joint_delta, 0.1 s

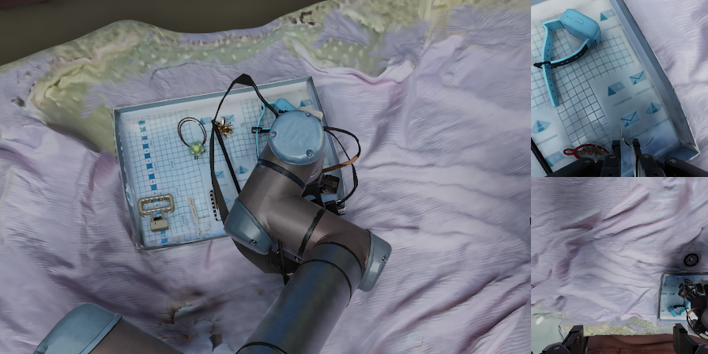R joints 45 -127 111 -94 -69 -40, 375 -333 456, 48 2 -88, 0 100 2, 88. L joints 49 -54 93 -137 -88 165, 611 -66 64, 12 -7 -99, -43 -90 1, 14. Camera 126 94 1396, 36 -8 -93, -21 -98 0

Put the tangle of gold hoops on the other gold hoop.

L498492506502502482501
